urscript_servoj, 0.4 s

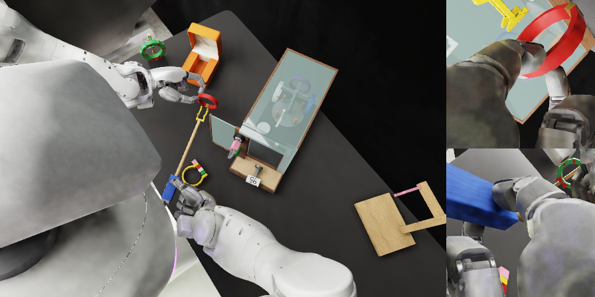R joints 92 -23 -53 104 27 -5 10, 229 66 100, -30 95 -3, -5 2 100, 13, tips -45 -81 192, -43 -102 191, -23 -75 100, -5 -78 94, 15 -85 83. L joints 66 -67 -13 95 -58 -38 6, 448 227 118, 36 -71 -60, 88 47 -2, 9, tips -37 88 191, -37 104 191, -17 76 102, 2 79 96, 21 80 84. Camera 180 -208 948, 24 29 -93, 77 -64 0
servoj([1.6045, -0.4067, -0.9164, 1.8118, 0.4770, -0.0922, 0.1752]) # right
rq_move(220) # right
set_thumb([-0.045, -0.081, 0.192]) # right
set_index([-0.043, -0.102, 0.191]) # right
set_middle([-0.023, -0.075, 0.100]) # right
set_ring([-0.005, -0.078, 0.094]) # right
set_little([0.015, -0.085, 0.083]) # right
servoj([1.1499, -1.1705, -0.2342, 1.6617, -1.0076, -0.6559, 0.0979]) # left
rq_move(231) # left
set_thumb([-0.037, 0.088, 0.191]) # left
set_index([-0.037, 0.104, 0.191]) # left
set_middle([-0.017, 0.076, 0.102]) # left
set_ring([0.002, 0.079, 0.096]) # left
set_little([0.021, 0.080, 0.084]) # left

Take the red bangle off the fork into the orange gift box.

servoj([1.6042, -0.4250, -0.9334, 1.8421, 0.4606, -0.1062, 0.1951]) # right
rq_move(255) # right
set_index([-0.042, -0.101, 0.191]) # right
servoj([1.2832, -1.1941, -0.2677, 1.5777, -1.2672, -0.4824, 0.0900]) # left
rq_move(255) # left
set_index([-0.037, 0.104, 0.190]) # left
